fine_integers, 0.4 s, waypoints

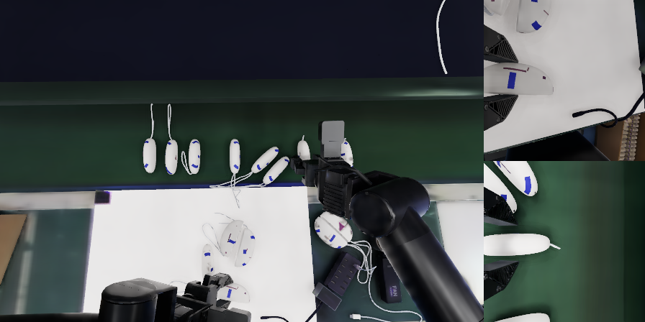R 318 -180 21, 42 0 -91, 1 -100 0, 45. L -24 47 21, -6 -37 -93, -99 15 1, 41. Camera 165 19 752, 20 -3 -98, -2 -100 2
31783,-18045,2106,-30641,-107,-6819,4549,-2393,4692,2086,18388,-21388,3530,4080

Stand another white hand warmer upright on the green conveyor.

27873,-17882,7842,-29866,-1702,-6089,5200,-836,4053,7162,18271,-21746,4178,3012
